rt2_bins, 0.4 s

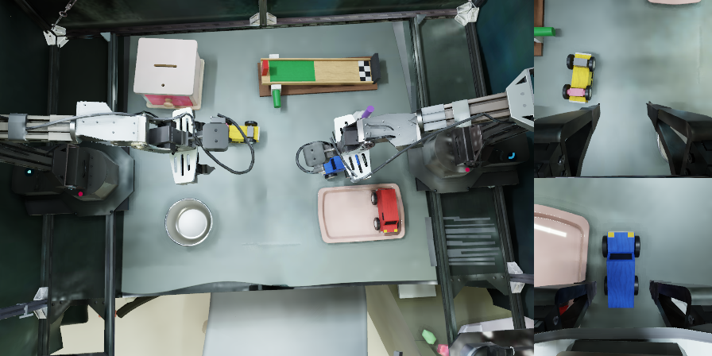R -4 -187 91, 0 0 -100, 98 18 0, 58. L -3 140 192, -1 -42 -91, -100 0 1, 51. Camera -213 25 1029, 18 -1 -98, -6 -100 0

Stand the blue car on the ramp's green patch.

0 128 128 119 128 128 128 2 128 128 128 128 128 128 30
